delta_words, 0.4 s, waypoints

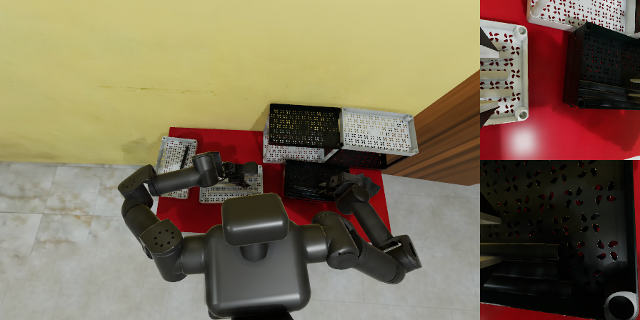R 398 1220 244, -26 97 3, -15 -1 -99, 34. L 22 1115 270, 52 85 -1, -2 0 -100, 46. Camera 1290, -1 95 31, 100 1 0

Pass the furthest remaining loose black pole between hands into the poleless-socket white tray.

R right 1 down 3 away 13 tipaway 0 close 1 L right 0 tipaway 0 open 1
